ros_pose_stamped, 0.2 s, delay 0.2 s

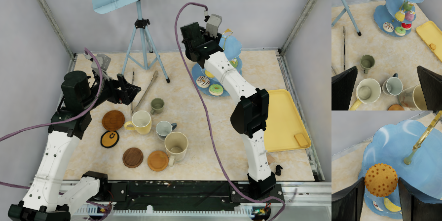R 551 -141 244, 78 -49 -38, -52 -85 2, 47. L 290 165 325, 75 -62 -25, -52 -77 37, 89. Camera -160 12 950, 49 4 -87, 1 -100 -4
right_pose: {position: {x: 0.5506, y: -0.1415, z: 0.2442}, orientation: {x: 0.801, y: -0.222, z: 0.532, w: 0.158}}
right_gripper: {position: 0.0473}
left_pose: {position: {x: 0.2903, y: 0.1647, z: 0.3252}, orientation: {x: 0.781, y: -0.119, z: 0.526, w: 0.315}}
left_gripper: {position: 0.0893}

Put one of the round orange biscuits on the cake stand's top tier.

right_pose: {position: {x: 0.5492, y: -0.1478, z: 0.2424}, orientation: {x: 0.800, y: -0.233, z: 0.529, w: 0.165}}
right_gripper: {position: 0.0430}
left_pose: {position: {x: 0.2903, y: 0.1647, z: 0.3254}, orientation: {x: 0.781, y: -0.120, z: 0.527, w: 0.315}}
